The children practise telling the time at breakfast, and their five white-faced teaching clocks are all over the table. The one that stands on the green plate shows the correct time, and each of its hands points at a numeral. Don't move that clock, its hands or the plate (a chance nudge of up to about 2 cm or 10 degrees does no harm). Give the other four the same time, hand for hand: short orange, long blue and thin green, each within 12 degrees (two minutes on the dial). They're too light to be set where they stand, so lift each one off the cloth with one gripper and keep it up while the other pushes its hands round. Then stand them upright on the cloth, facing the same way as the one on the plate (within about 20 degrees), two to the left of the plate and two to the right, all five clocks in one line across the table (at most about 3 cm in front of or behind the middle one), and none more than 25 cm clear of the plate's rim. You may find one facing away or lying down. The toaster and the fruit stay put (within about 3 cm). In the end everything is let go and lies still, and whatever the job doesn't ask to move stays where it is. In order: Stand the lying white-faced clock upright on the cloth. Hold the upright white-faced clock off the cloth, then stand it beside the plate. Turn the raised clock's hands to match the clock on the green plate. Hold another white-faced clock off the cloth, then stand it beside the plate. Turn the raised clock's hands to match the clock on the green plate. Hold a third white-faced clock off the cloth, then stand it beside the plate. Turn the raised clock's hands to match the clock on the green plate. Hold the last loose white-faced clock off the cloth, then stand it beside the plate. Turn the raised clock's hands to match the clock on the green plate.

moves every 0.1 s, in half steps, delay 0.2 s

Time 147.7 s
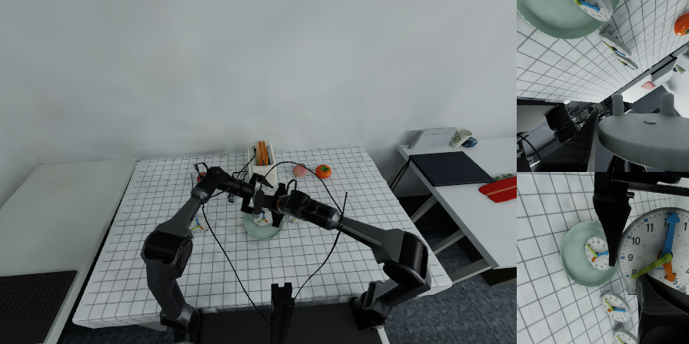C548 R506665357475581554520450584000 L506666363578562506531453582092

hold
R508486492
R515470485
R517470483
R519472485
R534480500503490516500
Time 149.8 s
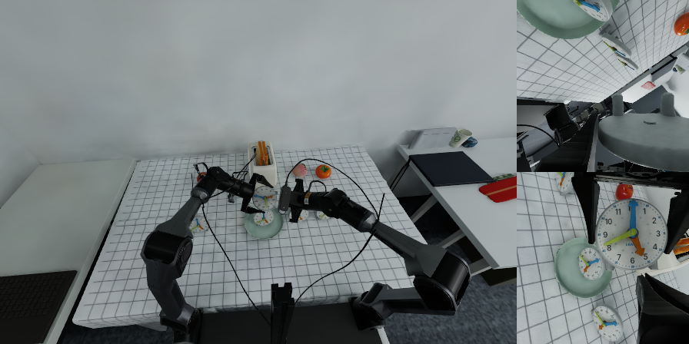C548 R515660359447567552520450584000 L506666363578562506531453582092

hold
R518504497 L498504500500500502490
R538506496 L494510500502502506490
R579514488494512504500 L472546496511512527490
R609520482487524509500 L450582493522522545490
R634532471477550519500 L418604491532536568490
R642544462467570524500 L396614490536548582490
R641556452462586532500 L380586497539554588490
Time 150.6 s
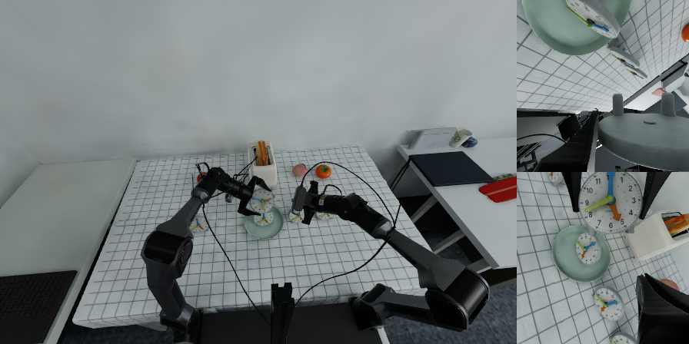C548 R530661358450567556531454583000 L501672363569572505543453577092

R641564448462592536500 L370558505541558590490
R635570441466594538500 L367544513537562588490
R630572437470596538500 L365540519531566588490
R601562444476580533500 L381570521520562581490
R581554452481566525500 L395598520512556573490
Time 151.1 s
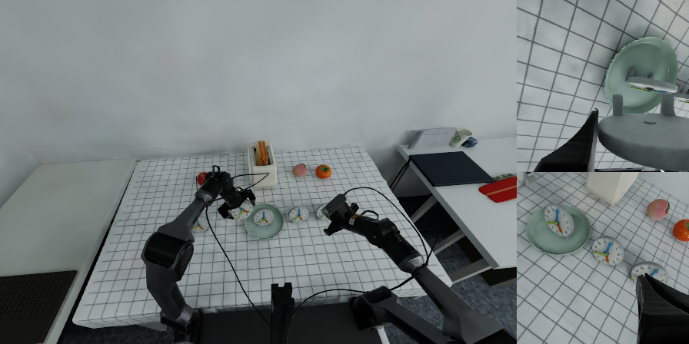C548 R559672349471570565583485553000 L477686364522597511588475541092

R548534471489538513500 L427618518501540552490
R525520483492518506500 L453626513492526534490
R510510493494506500500 L475608509487514519490
R504506494 L486588503487508513490
R502506494 L488562501489504509490
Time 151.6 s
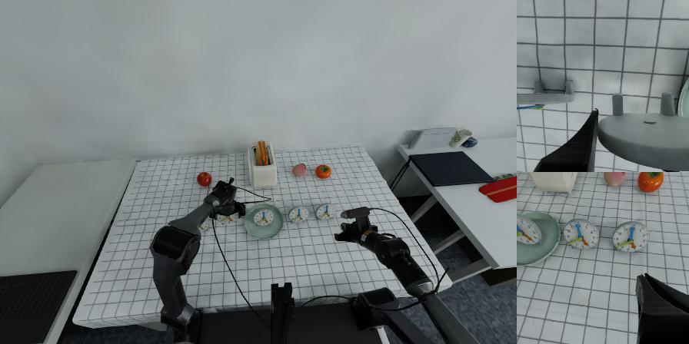C548 R572678343484571568598502521000 L460705366490599513599509513092

R502506494 L490546499494504508490
R500504496 L490530497496504506490
L490520497498504506490
L490514497498504506490
L490514497498504506490
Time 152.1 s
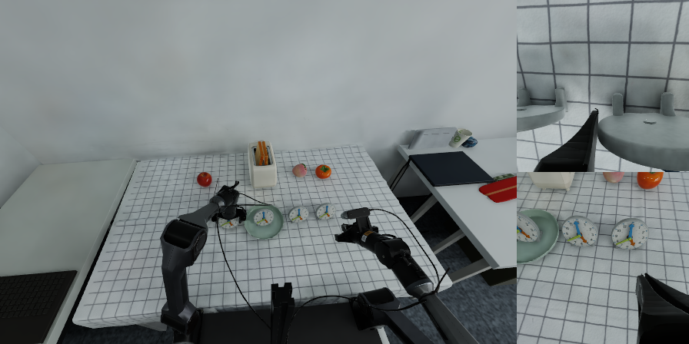C548 R572679342485573567598502520000 L460714367487599508599512511092

L490514497498502506490
L490514495498502506490
L492510496
L496506498
hold
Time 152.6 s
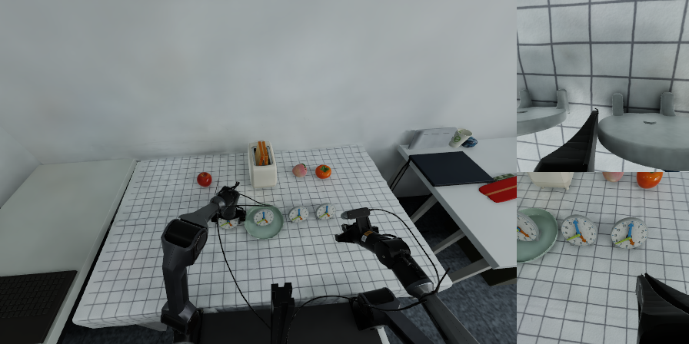C548 R572679342485573567598501520000 L459715367485599508599514510092

hold
L500502500500500500514
L500502500500500500509
L500502500500500500506
hold
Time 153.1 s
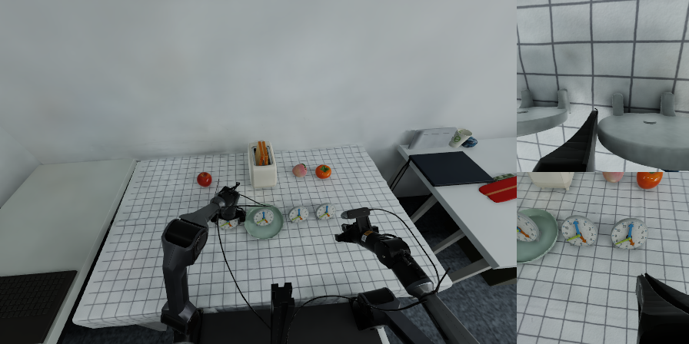C548 R572679342485573567598501520000 L459716366485598508598515509095

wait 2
L500498498
L500496498
L502482498502502498500
L506470498504502496500
L510440497510502495500
L514416495514504493500
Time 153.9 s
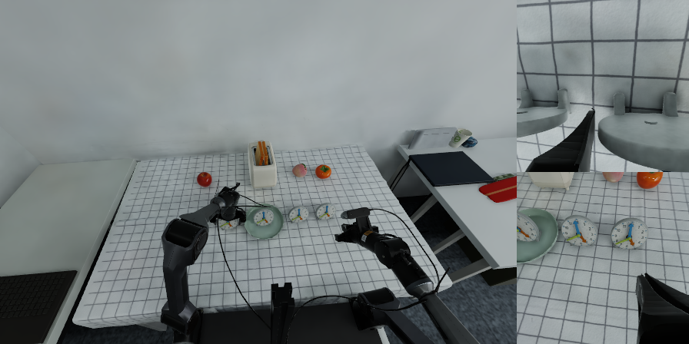C548 R572679342485573567598501520000 L459716366484598508598515509098

L503388478521508487500
L486372461525510483500
L456378431533514480500
L433390412537514478500
L424416398545516480500
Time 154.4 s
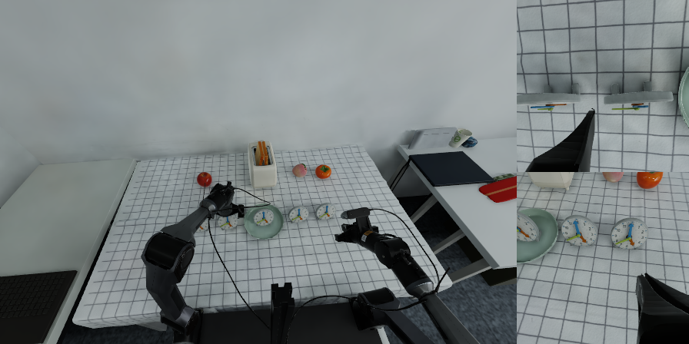C548 R572679342485573567598501520000 L458696363492597523600507506098

L428432396551516483500
L440458396557514491500
L449474401558510497500
L464488426548506503500
L477492451538504504500
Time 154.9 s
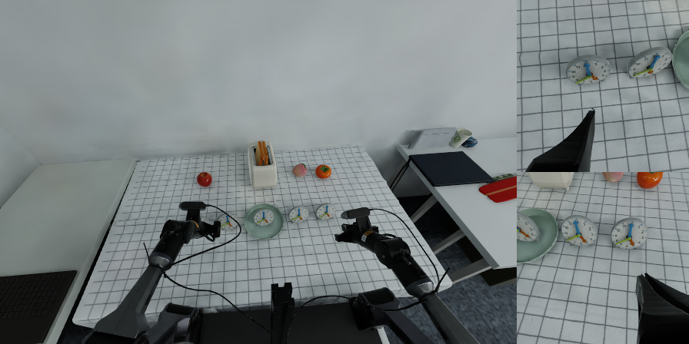C548 R572679342485573567598501520000 L443682341505585552600496497098

L489492479524502501500
L496490494514502499500
L502488502508502498500
L504490504
L504492504
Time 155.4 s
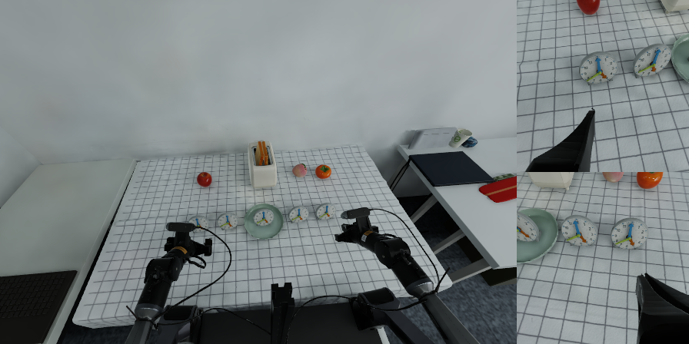C548 R572679342485573567598501520000 L439681333505573568600499494098

L502492504
L502492502
L502494502
hold
hold
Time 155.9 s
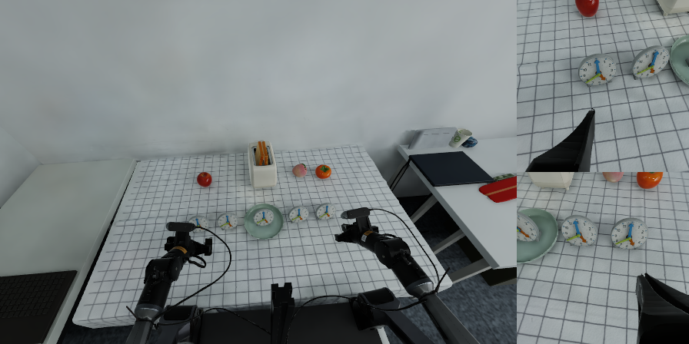C548 R572679342485573567598501520000 L439680333506573568600498494098

hold
hold
R500500500500500500540
R500500500502500500540
R500500500500500500540
R500500500500500500540
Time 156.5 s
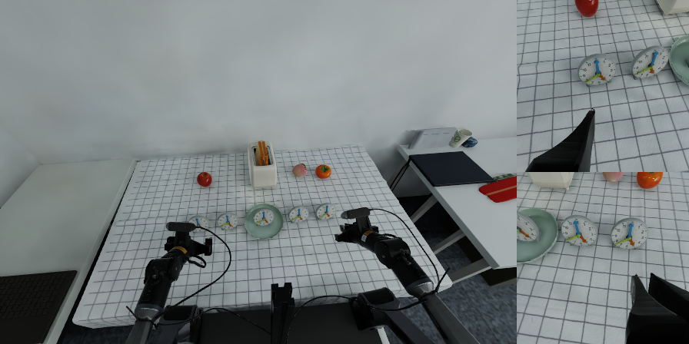C548 R572679342485573567598501520022 L439680333506573568600498494098

R500500500500500500540
R500500500500500500539
R500500500500500500522
R500500500500500500508
hold
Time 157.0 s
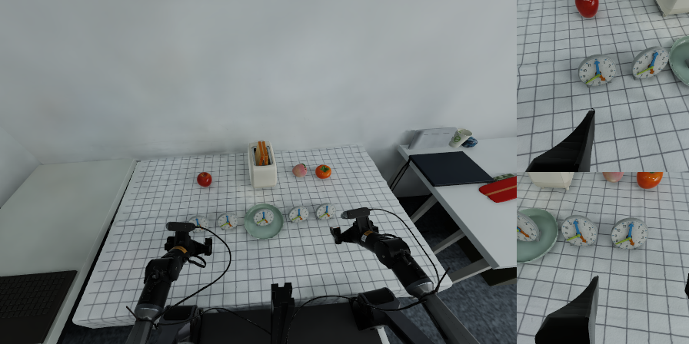C548 R572679342485573567598501520096 L439680333506572569600498494098

hold
hold
hold
hold
hold
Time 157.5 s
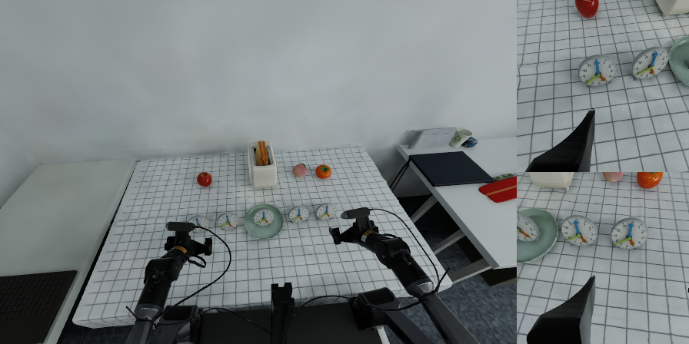C548 R572679342485573567598501520100 L439680333506572569600498494098

hold
hold
hold
hold
hold
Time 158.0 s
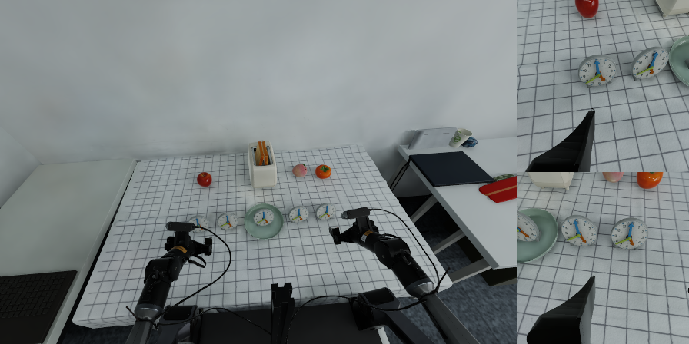C548 R572679342485573567598501520100 L439680333506572569600498494098

hold
hold
hold
hold
hold
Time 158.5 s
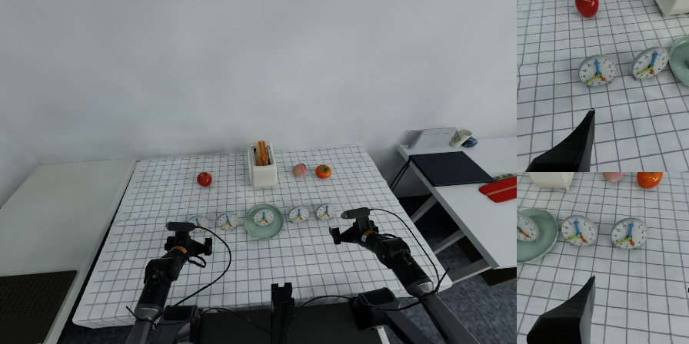C548 R572679342485573567598501520100 L439680333506572569600498494098

done
